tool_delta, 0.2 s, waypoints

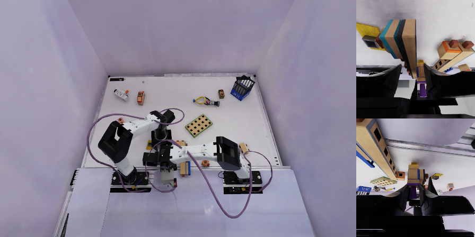R -71 875 288, -1 96 27, -99 2 -11, 31. L -105 909 334, 2 99 -13, 99 0 11, 62. Camera 953, -2 86 51, 100 2 0

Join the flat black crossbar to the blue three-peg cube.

R502498504500500500469 L500499495501497500503
